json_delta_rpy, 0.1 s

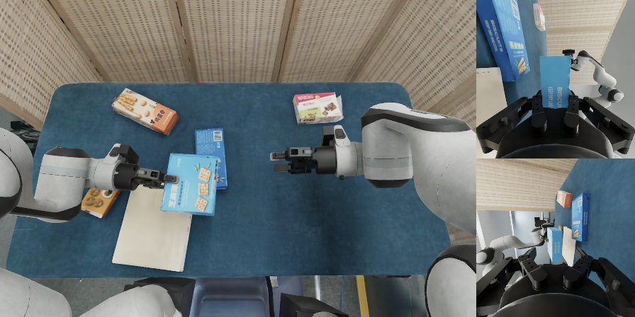R 433 -40 194, -11 96 -24, 3 -24 -97, 85. L 351 230 150, 5 -100 -4, 0 -4 100, 45. Camera 178 33 873, 35 4 -94, 14 -99 1

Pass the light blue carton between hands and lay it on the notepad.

{"right": {"position": {"x": 0.2, "y": -1.9, "z": 1.8}, "rotation": {"roll": -2.7, "pitch": -0.4, "yaw": -0.1}, "grip": 0.99}, "left": {"position": {"x": -8.7, "y": 11.7, "z": -2.7}, "rotation": {"roll": 1.3, "pitch": 0.1, "yaw": -1.0}}}
